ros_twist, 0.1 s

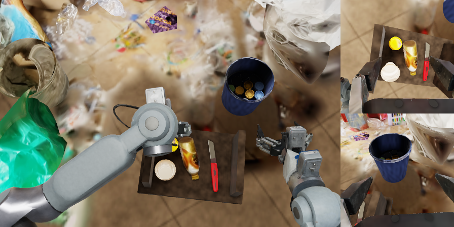R 430 -211 236, 81 13 -57, 17 -99 1, 101. L 382 82 217, 23 -8 -97, 19 -97 13, 77. Camera 108 58 1192, 32 3 -95, 9 -100 0

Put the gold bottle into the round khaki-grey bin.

right_twist: {linear: {x: 0.000, y: 0.000, z: 0.000}, angular: {x: 0.00, y: 0.00, z: 0.00}}
right_gripper: {position: 0.101}
left_twist: {linear: {x: -0.040, y: -0.101, z: -0.045}, angular: {x: -0.09, y: 0.70, z: 0.27}}
left_gripper: {position: 0.076}
